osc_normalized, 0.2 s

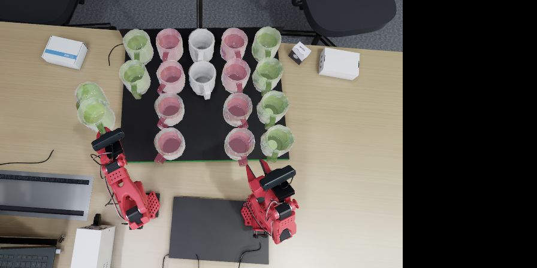R 109 -141 189, 71 37 -60, -46 89 1, 36. L 193 319 140, 74 47 -47, 54 -84 0, 11. Camera 2 0 919, 25 1 -97, 6 -100 0

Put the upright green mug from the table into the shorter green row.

[0.000, 0.000, 0.000, 0.000, 0.000, 0.000, 0.37, 0.026, -0.090, 0.005, -0.002, 0.005, -0.099, 1.00]
